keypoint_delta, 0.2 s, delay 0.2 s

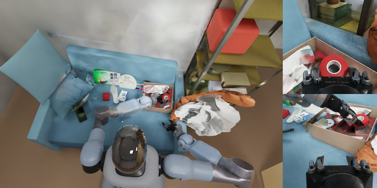R 231 1262 484, -31 62 72, 92 0 40, 60. L 255 1280 724, 68 57 46, 54 4 -84, 70. Camera 1425, 2 86 51, 100 -2 0

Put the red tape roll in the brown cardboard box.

R500500500496500499504499502 L504514500479498534523501465
